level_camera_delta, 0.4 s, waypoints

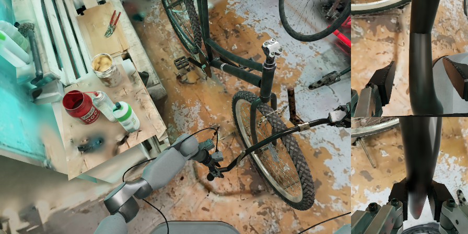R 595 1008 367, -10 98 15, -8 -16 98, 23. L 134 1217 189, 52 81 -28, 17 -41 -90, 57. Camera 997, -7 92 38, 100 8 0

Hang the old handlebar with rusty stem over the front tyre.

R500500500500500500477 L482470510512499499501
